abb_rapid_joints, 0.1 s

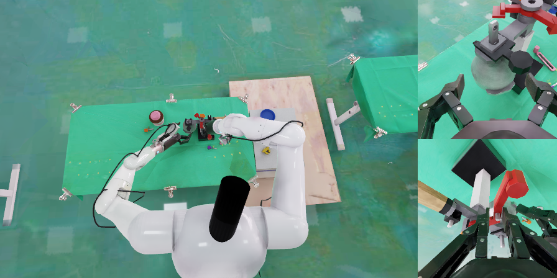R joints 109 -77 -98 79 -106 -56 -68, 496 40 218, 30 31 -90, -75 66 -2, 21. L joints -48 47 44 -65 62 29 -7, 525 146 155, 62 -56 -55, -68 -74 -2, 93. Camera 55 30 1415, 30 -1 -95, -3 -100 0
T_ROB_R: MoveAbsJ [108.5,-77.2,-98.4,79.1,-105.9,-55.7,-68.0], vmax, fine, tool0;
T_ROB_R: g_MoveTo 20.8;
T_ROB_L: MoveAbsJ [-48.3,47.4,43.7,-65.3,61.8,28.5,-7.0], vmax, fine, tool0;
T_ROB_L: g_MoveTo 92.9;

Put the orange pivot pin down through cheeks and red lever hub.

T_ROB_R: g_MoveTo 27.1;
T_ROB_L: g_MoveTo 92.6;
